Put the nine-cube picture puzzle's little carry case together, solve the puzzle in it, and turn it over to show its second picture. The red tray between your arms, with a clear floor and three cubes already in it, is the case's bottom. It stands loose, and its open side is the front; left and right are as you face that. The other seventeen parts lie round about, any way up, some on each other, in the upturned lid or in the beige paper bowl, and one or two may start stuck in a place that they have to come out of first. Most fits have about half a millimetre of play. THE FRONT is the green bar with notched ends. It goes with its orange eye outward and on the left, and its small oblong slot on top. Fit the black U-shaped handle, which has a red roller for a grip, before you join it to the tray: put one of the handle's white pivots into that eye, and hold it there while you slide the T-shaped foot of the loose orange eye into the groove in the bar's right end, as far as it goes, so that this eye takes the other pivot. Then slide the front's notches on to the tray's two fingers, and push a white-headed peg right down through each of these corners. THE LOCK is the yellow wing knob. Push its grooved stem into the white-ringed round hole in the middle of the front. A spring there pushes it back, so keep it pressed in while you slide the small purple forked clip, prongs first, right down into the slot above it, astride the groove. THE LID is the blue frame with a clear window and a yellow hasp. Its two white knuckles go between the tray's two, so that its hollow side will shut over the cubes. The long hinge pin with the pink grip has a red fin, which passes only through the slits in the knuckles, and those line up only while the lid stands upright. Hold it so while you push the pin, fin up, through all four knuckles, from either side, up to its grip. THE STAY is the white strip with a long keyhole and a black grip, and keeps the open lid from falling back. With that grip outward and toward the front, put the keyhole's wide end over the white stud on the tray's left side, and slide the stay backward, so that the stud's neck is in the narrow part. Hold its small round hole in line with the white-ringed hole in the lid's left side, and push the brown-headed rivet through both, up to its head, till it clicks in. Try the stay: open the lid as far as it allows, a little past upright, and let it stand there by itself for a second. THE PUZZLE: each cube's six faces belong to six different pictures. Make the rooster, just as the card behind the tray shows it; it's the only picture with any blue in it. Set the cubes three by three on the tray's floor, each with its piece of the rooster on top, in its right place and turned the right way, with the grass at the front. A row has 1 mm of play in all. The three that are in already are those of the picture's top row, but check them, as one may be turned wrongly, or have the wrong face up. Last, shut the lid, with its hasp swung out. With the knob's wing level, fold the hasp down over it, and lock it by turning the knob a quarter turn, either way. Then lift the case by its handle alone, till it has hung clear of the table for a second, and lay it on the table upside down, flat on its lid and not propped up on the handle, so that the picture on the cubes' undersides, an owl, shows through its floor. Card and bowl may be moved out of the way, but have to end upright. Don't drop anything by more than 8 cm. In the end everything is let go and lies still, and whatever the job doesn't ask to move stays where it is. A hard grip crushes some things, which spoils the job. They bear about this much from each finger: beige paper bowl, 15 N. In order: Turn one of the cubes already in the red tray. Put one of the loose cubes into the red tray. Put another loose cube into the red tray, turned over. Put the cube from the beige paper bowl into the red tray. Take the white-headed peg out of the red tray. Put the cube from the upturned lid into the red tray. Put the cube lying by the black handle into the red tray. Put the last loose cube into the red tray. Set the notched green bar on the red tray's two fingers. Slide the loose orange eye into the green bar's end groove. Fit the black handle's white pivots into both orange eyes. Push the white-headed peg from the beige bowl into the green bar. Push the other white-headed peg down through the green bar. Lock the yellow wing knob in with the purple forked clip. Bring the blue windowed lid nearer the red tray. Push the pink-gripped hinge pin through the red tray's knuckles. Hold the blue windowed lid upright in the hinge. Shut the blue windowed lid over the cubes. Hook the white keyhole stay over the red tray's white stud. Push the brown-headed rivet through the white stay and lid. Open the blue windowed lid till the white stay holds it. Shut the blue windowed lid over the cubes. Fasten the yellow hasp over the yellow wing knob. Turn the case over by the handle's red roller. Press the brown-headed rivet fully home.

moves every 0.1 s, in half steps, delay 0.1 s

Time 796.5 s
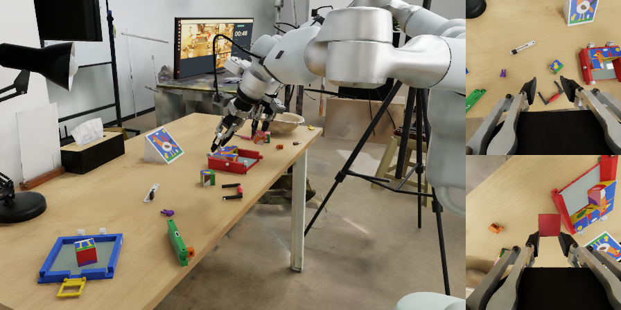C520 R521603589465594500424471442037e624490606 L486588506456586527544495589046e546514401

R488492468522486523490
R488494470522486523490
R487494466523488522490
R488496468523488522490
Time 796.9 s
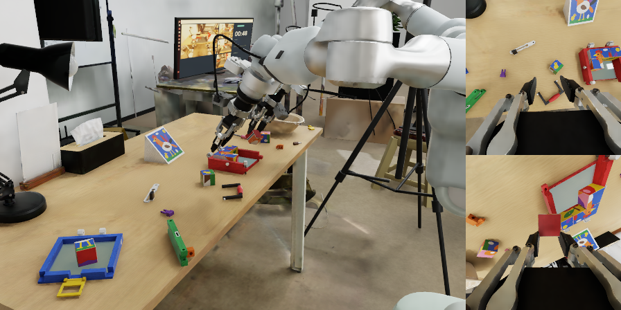C520 R517601585448584511435469431037e624487605 L486588506456586527544495589046e546514401

R484496465525488521490e479504488
R487500471524490520490e471508485
R486504465524490520490
R486504469527490521490
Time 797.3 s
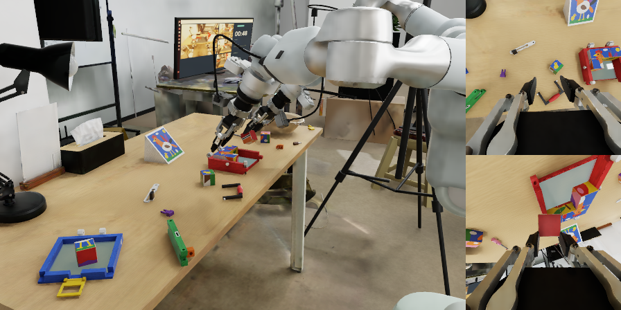C520 R512598579432570522446473420037e618487600 L486588506456586527544495589046e546514401

R488506470528492518490
R487508473530494517490
R485506472530494517490e442534461
R486510474530494517490e469602523
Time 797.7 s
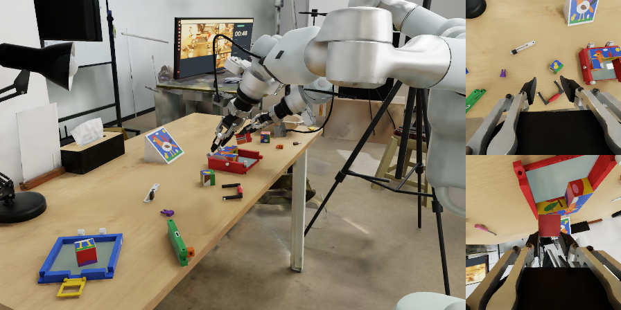C520 R508597574421553531454484412037e608492593 L486588506456586527544495589046e546514401

R486512475525498515490
R489516481517502514490
R489512481516500510490e484582508
R496510491509502505490e495556509
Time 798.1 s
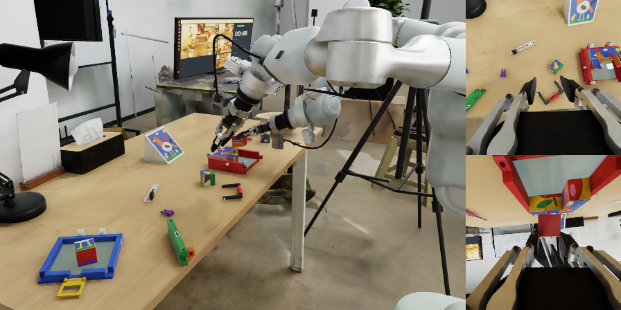C520 R505598569415538537458495409037e603507595 L486588506456586527544495589046e546514401

R497510495506502504490
R492504497510502507490
R491506491512500508490e483542488
R492508493514500507490e489552494
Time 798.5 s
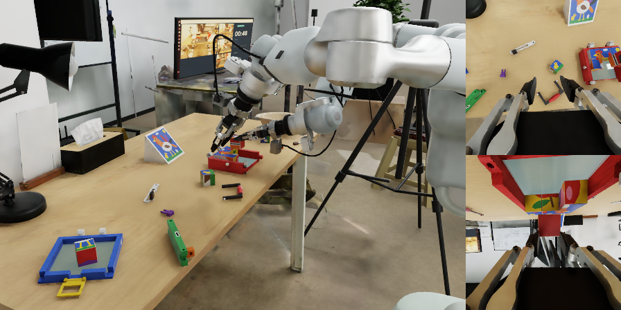C520 R503598567413531539459499409037e601514594 L486588506456586527544495589046e546514401

R497512497511502506490
R497506497506502504490
R500504500e501514502
R501502506e506512508
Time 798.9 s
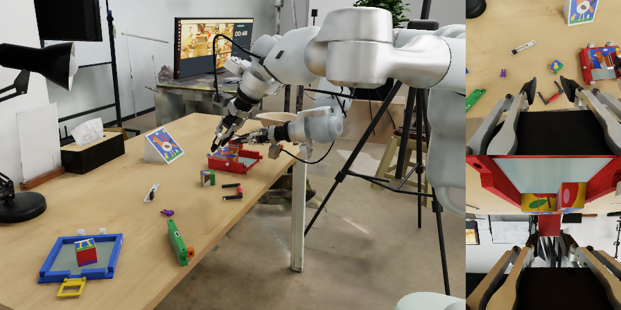C520 R502599565413526541459503409037e599520593 L486588506456586527544495589046e546514401

R501502506
R500500504
R501500506
hold
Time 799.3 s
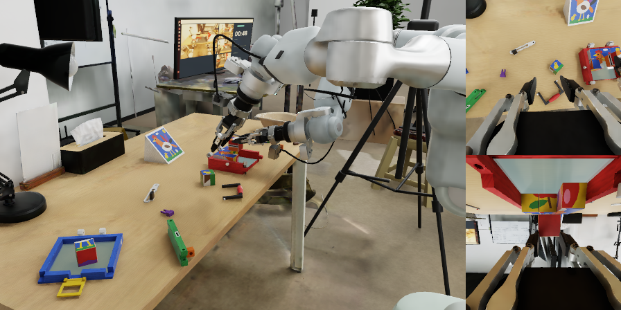C520 R503599566413527541458503409037e600521594 L486588506456586527544495589046e546514401

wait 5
R502502499
R504504498
R505504497498498501490e521534526
R505504497e528544533
R507522501
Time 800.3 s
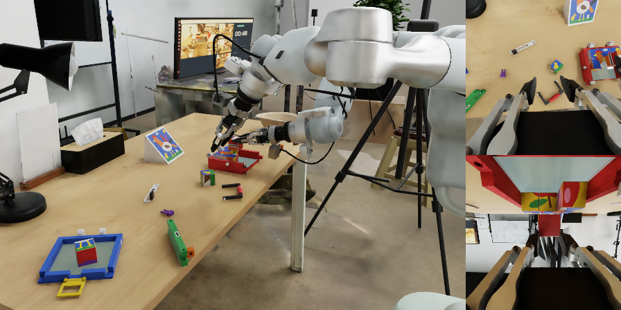C520 R503600567413526541458503409037e602525596 L486588506456586527544495589046e546514401

R503526492
R500526496e517550512
R500522496e524558518
R503520503
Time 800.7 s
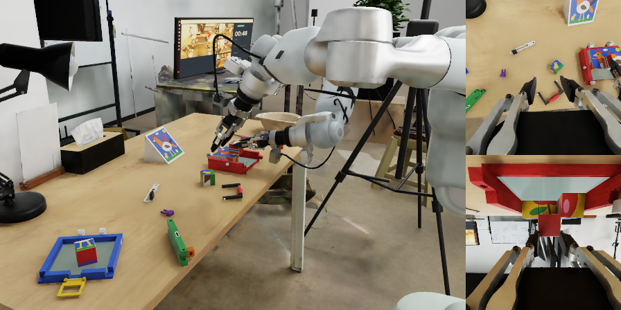C520 R504604566413527541458502409037e604533598 L486588506456586527544495589046e546514401

R500512496
R497510495e519542509
R497514493e525554511
R502520499
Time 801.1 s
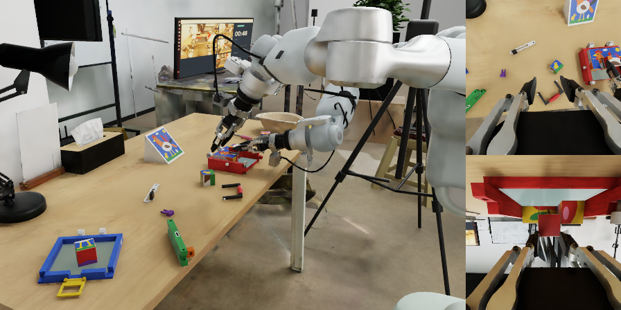C520 R503607566413527541458502409037e607540600 L486588506456586527544495589046e546514401

R498508496
R498500496e505510502
R497498495e505508502
hold
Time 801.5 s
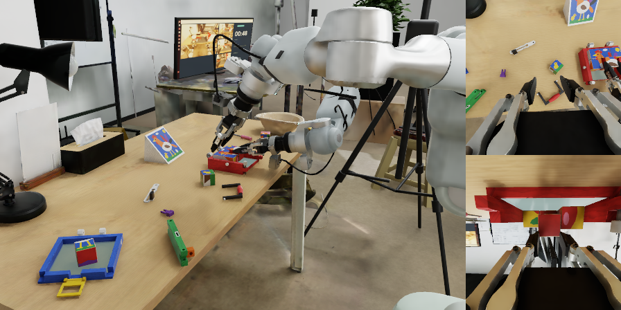C520 R503608566413527541458502409037e609544600 L486588506456586527544495589046e546514401

hold
hold
R496500500
R494500501
R496500502500500500514e511516506
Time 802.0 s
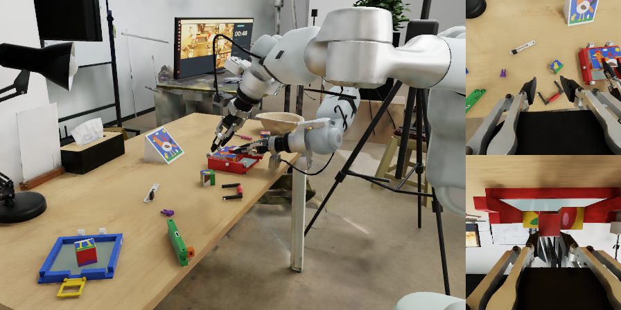C520 R503608566413527541458502409037e609545600 L486588506456586527544495589046e546514401

R497498499500500500510e511516506
R501502502497500499507
hold
hold
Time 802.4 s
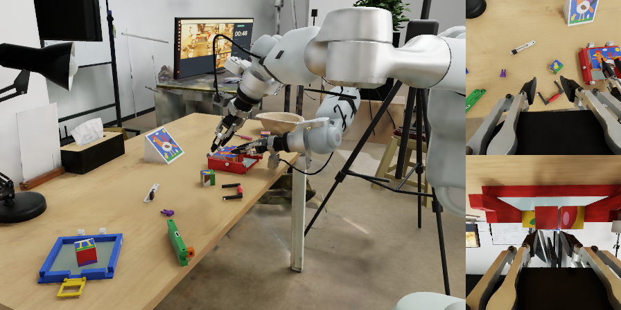C520 R502608566413527541458502409046e610546601 L486588506456586527544495589046e546514401

hold
R513474499501500497517
R524448500502498495517
R526448528504496485512
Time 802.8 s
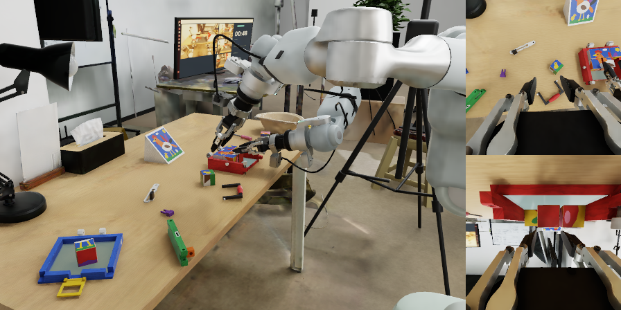C520 R504605566413529541458503409055e612545603 L486588506456586527544495589046e546514401

R529470553506496475500e552454551
R521478550507496481500e547470540
R521482545504494480500
R527488554505494473500
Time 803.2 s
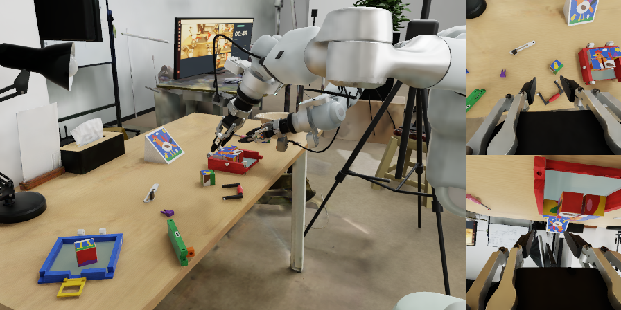C520 R510601575418542539464515408063e621535611 L486588506456586527544495589046e546514401

R519482551505496482500
R519484546505494482500
R528492555505492473500
R521488554504496480500
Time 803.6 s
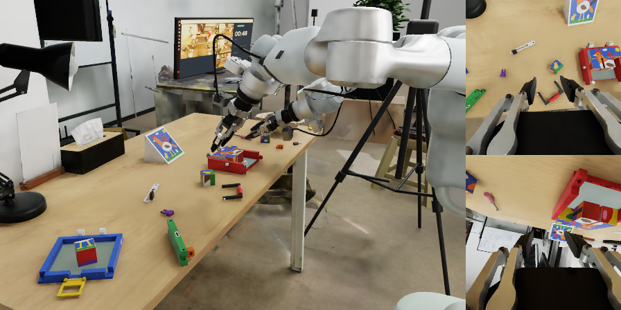C520 R515599586425555537472524407063e630527617 L486588506456586527544495589046e546514401

R521488550505494482500
R529496557505490473500
R523492555504494480500
R519490555503494483500e541484512
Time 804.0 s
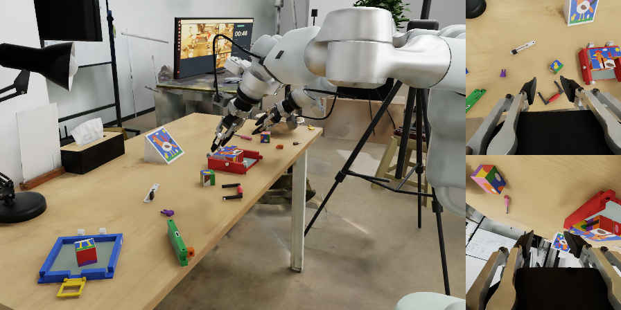C520 R520597597432564535481531407063e639520621 L486588506456586527544495589046e546514401

R529498559504490474500e543482513
R520490557502494481500
R518488553503492483500
R528496560504488476500
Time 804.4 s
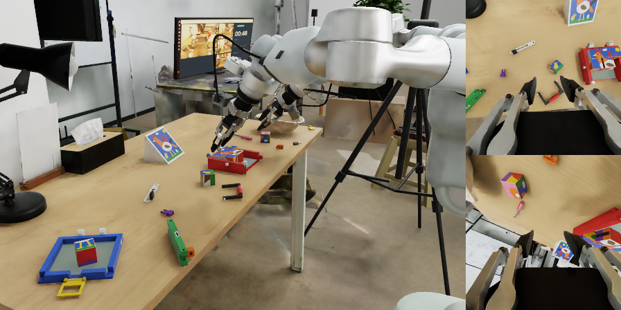C520 R525597605441574531495535406063e645515622 L486588506456586527544495589046e546514401

R522496558502494481500e517456499
R520494557501494482500e511450495
R527498563502488475500
R520494559502492481500
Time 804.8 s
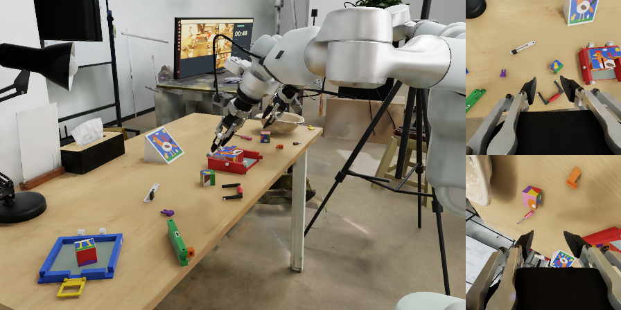C520 R530597616452583527509536407063e648506621 L486588506456586527544495589046e546514401

R523496560502492481500e492420477
R529500564502486475500
R521490565505492482500
R524494566502492481500
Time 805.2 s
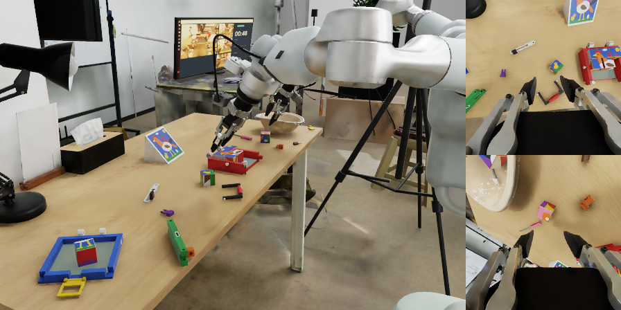C520 R534597625461589524520534408063e647495618 L486588506456586527544495589046e546514401

R530504561498484477500e473450470
R522496562501492482500
R525496563501492482500
R528502562498484477500
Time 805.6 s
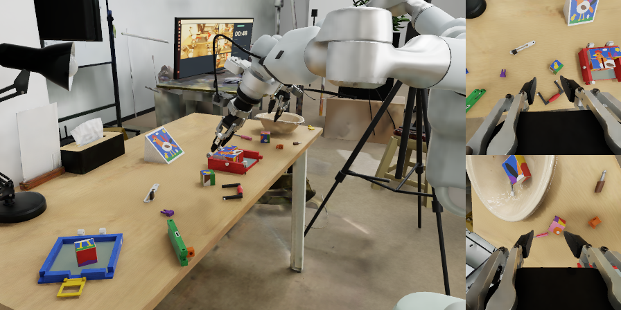C520 R539598635472594520533529410063e642487613 L486588506456586527544495589046e546514401

R523500560501490482500e454464462
R520500559499490483500e444470460
R531502567498484477500
R526500567501490482500
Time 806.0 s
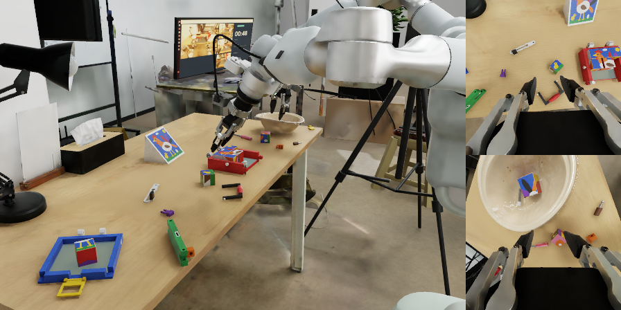C520 R545599647486598514549519415063e632483607 L486588506456586527544495589046e546514401

R522504558497490484500
R524506553494486483500
R524506557497490484500
R512502536500496491500
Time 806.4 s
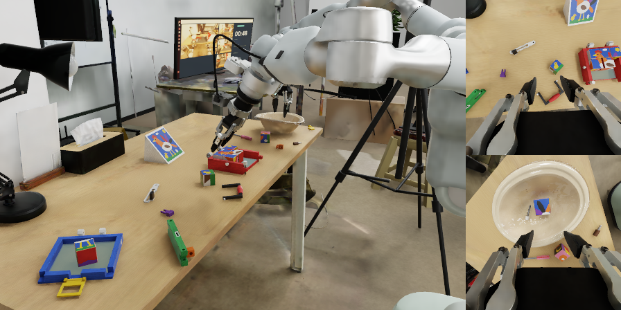C520 R550601656497600509558509419063e625488605 L486588506456586527544495589046e546514401

R507502530501494493500
R512504525498492490500
R513506527498494490500
R509502524499496494500
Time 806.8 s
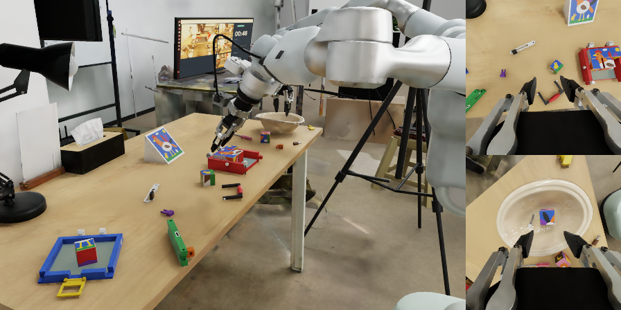C520 R552602661503600508562504421063e621493605 L486588506456586527544495589046e546514401

R507500519498496496500
R508502516497496495500
R508502516499496494500
R505502515500496496500
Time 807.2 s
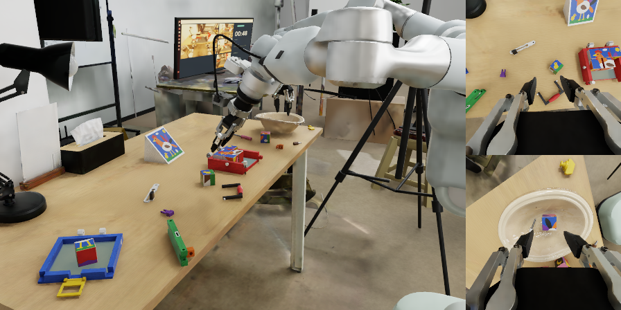C520 R554602664506600506564501423063e618497605 L486588506456586527544495589046e546514401

R505502515500496496500
R504502509
hold
hold
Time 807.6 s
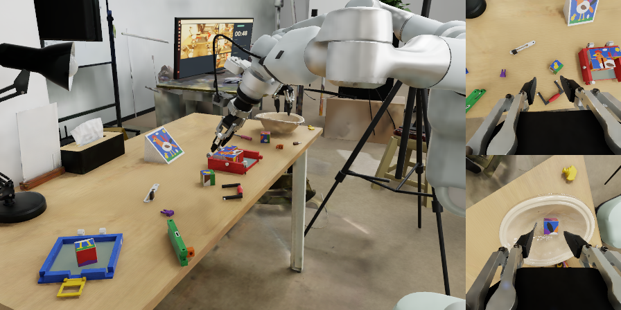C520 R554603666508600506565500424063e616500605 L486588506456586527544495589046e546514401

hold
R502518495
R504540489497498499500
R509550485
R506546489
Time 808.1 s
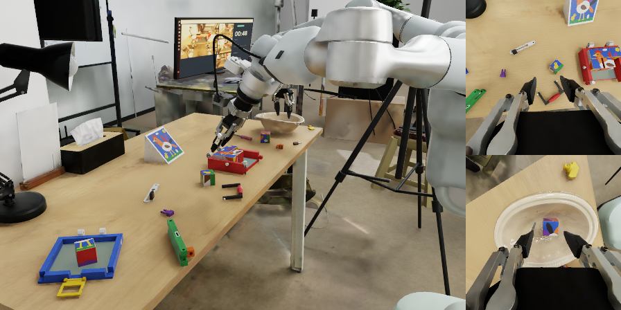C520 R555609665508599506566499425063e616501605 L486588506456586527544495589046e546514401

R504534494
R505528497
R504516500499502498464
R502506499499500498464
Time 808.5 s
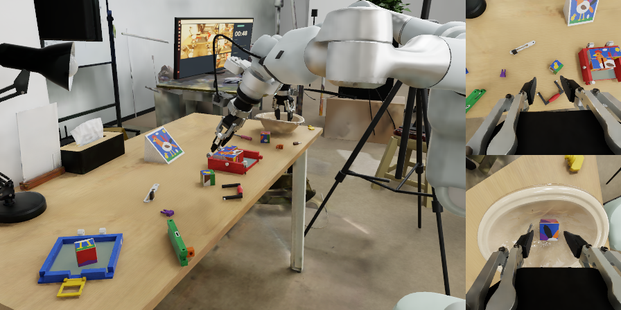C520 R556614664509599505566498425053e615504606 L486588506456586527544495589046e546514401

R497500499498500501474
R499500498498500501490
R499500498500500500490
R499500498500500500490
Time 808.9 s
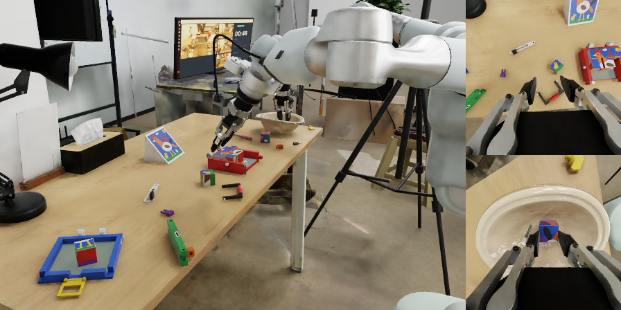C520 R556614664509599505566498425037e615503606 L486588506456586527544495589046e546514401

R499476498
R499452498
R485430478501496502490
R473424455499492503490
R458428429496488502490
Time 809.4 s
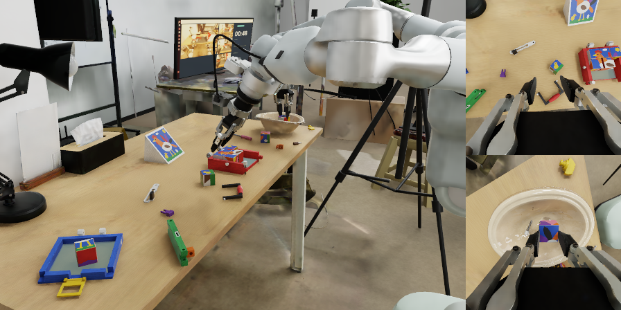C520 R553602659508600505568498427037e616497604 L486588506456586527544495589046e546514401

R454434420498486501490
R458454423498488501490
R464468431499490503490
R469478437498492501490
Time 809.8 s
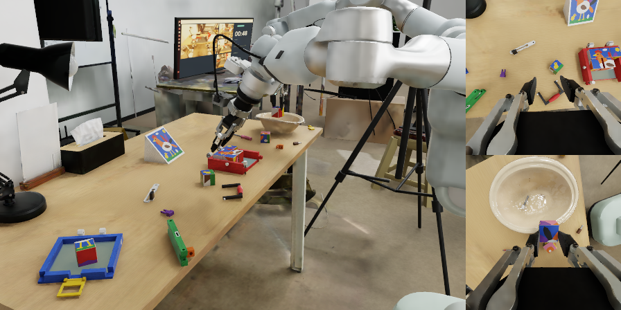C520 R545592645506600504573498432037e615488599 L486588506456586527544495589046e546514401

R479484459
R476488458498496501490
R473488446498494501490
R462484432499490503490
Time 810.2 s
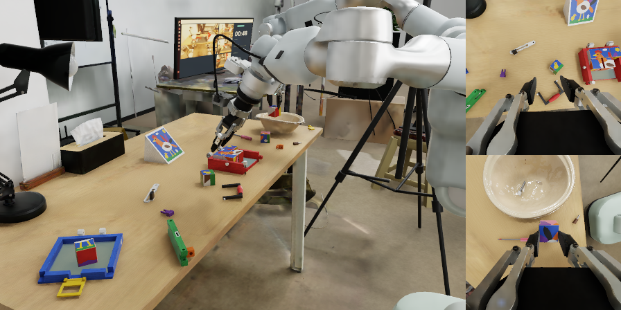C520 R540590635506600503576498435037e614485595 L486588506456586527544495589046e546514401

R474488459
R477492460500496500490
R471494447500496500490
R462492427498492501490
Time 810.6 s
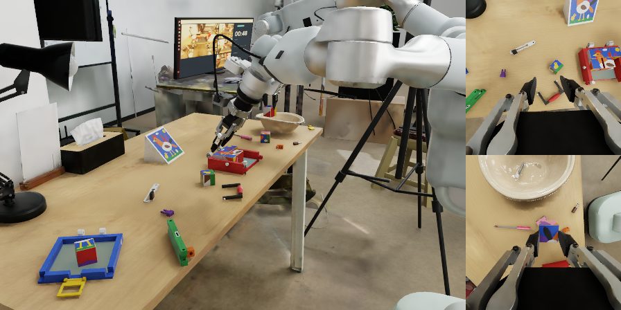C520 R534588625505600504578498438037e612483591 L486588506456586527544495589046e546514401

R477494455
R477496460498496501490
R470498450498494501490
R462498432498492501490
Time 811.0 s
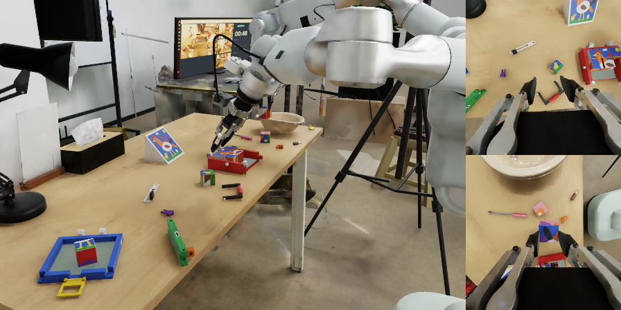C520 R528587615504600503581498441037e609482588 L486588506456586527544495589046e546514401

R478500457
R477502460500496500490e492508497
R469504448501494502490e489512494
R462506427497492503490
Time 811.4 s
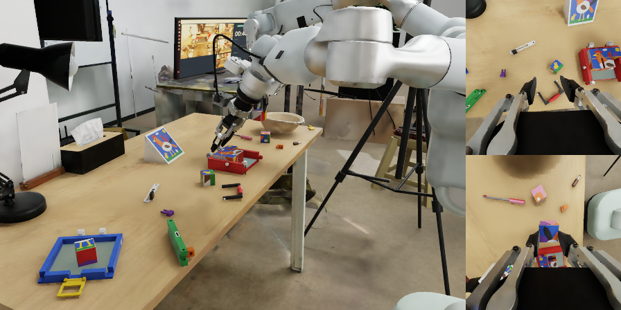C520 R523587605504600503583498444037e606483584 L486588506456586527544495589046e546514401

R477504455498494501490
R478510457498494501490
R470512450500494500490
R464514431498492501490
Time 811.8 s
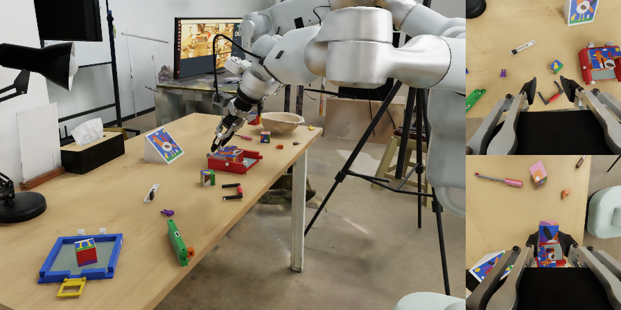C520 R517589595503600502585499448037e603485582 L486588506456586527544495589046e546514401

R476508458e488520499
R478514466501496502490e488524503
R470524450496494502490
R470530439498490501490
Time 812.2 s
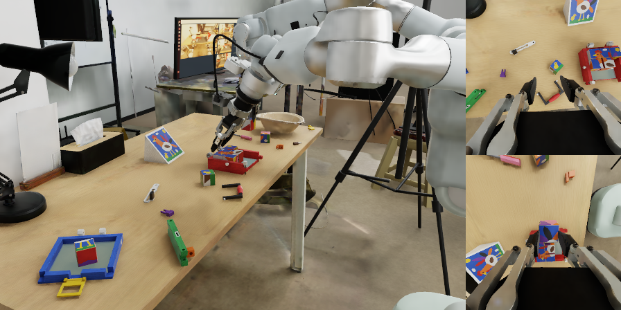C520 R512592586502600502588499452037e599488579 L486588506456586527544495589046e546514401

R480520461498494501490
R485518472498496501490
R485520476501496502490
R485524472e489526501
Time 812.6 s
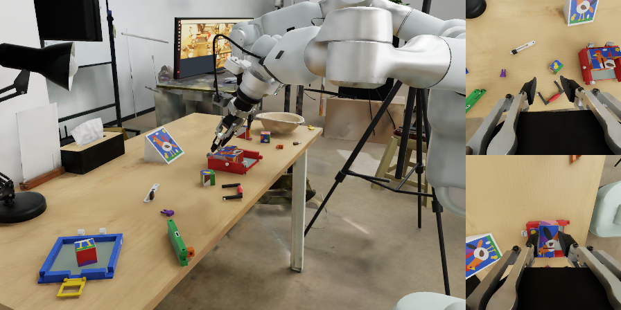C520 R508596579501600501589500455037e595492577 L486588506456586527544495589046e546514401

R489518476498496501490e492526506
R493514479
R493510490
R491510491500498500490
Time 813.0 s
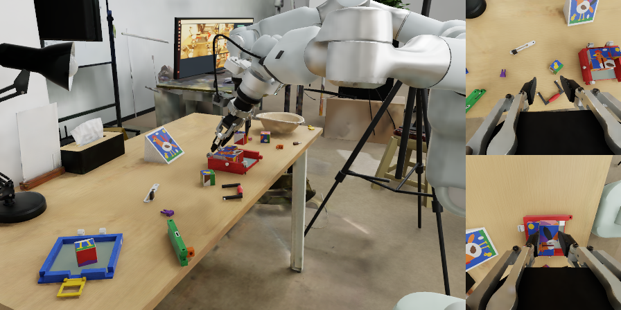C520 R506599576501600501590500457037e594496576 L486588506456586527544495589046e546514401

R491510486
R494510487e495516504
R495508489500498500490e497518508
R498506490
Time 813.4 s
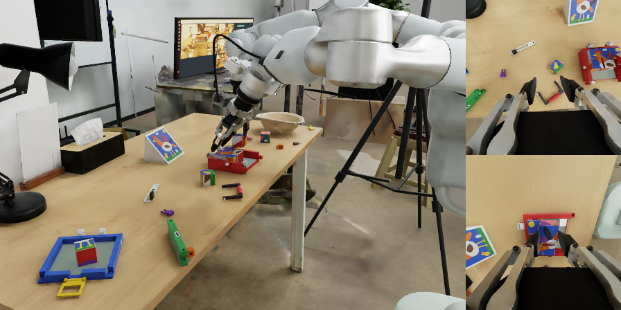C520 R505601573501600501591500458037e593498576 L486588506456586527544495589046e546514401

hold
hold
hold
hold
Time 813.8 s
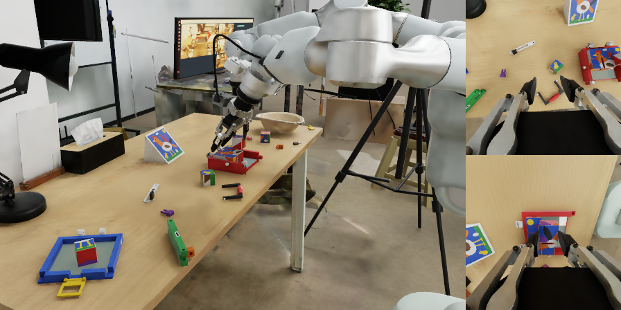C520 R505601573501600501591499458037e593499576 L486588506456586527544495589046e546514401

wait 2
R504498505
R510498508
R511496510
R512496508
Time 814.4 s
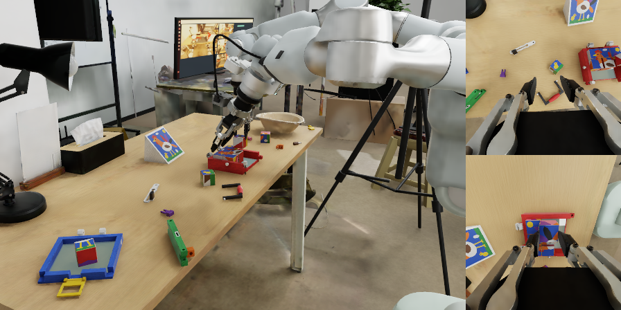C520 R507601574501600500591499458037e594499578 L486588506456586527544495589046e546514401

R508510503
R503522501e503516516
R501520497e501518513
R500510491
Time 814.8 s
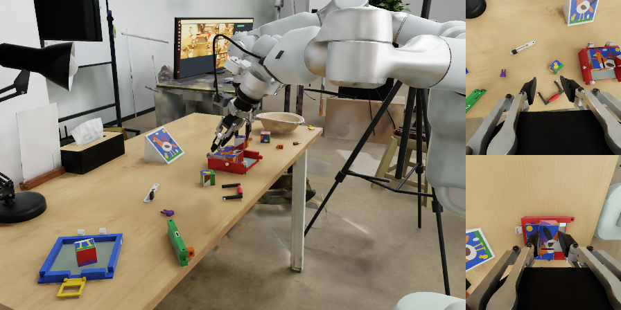C520 R508604575501600501591499458037e594499580 L486588506456586527544495589046e546514401

R496500491
R495500489
R495502485
R497508488
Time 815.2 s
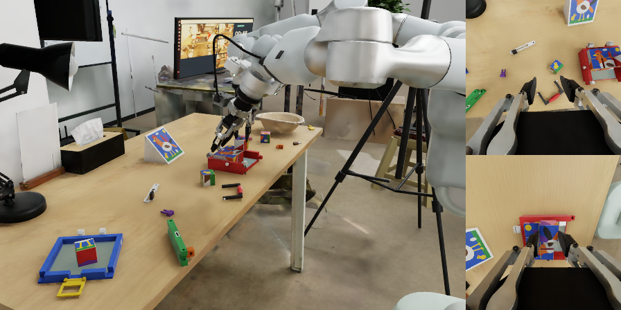C520 R507604574501600501591500458037e594501580 L486588506456586527544495589046e546514401

R498512492
R499516494
R497516495
R499510494e502512508
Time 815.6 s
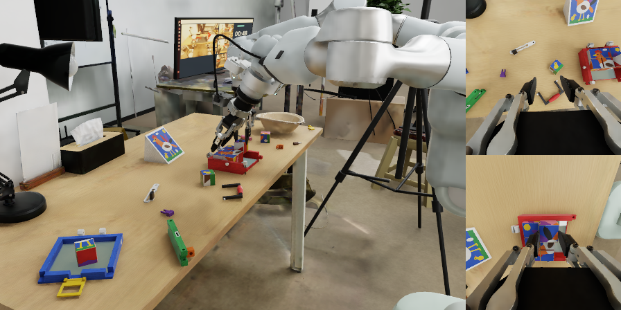C520 R506606574501600501591500458037e593502580 L486588506456586527544495589046e546514401

R499510494e502510508
R503506497
hold
hold
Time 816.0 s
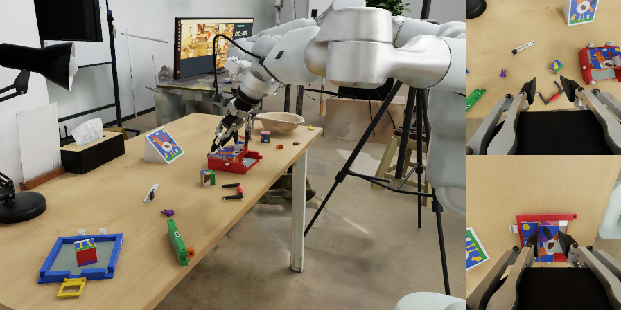C520 R507607573501600501591499458037e593504580 L486588506456586527544495589046e546514401

hold
R500504500
R500510500
R500514500
R502510499
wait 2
